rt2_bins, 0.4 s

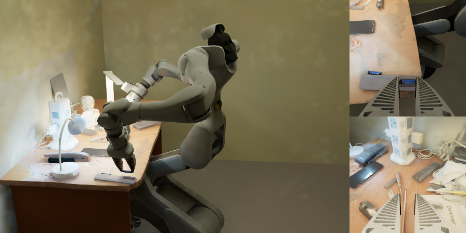R 316 -55 90, 42 57 -71, 80 -60 0, 36. L -46 361 63, 12 -43 -89, -96 -28 0, 42. Base. Camera -889 1518 818, 44 -83 -34, -88 -47 0

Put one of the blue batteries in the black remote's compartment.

0 128 128 128 128 128 128 178 124 130 121 127 128 126 179 128 128 128
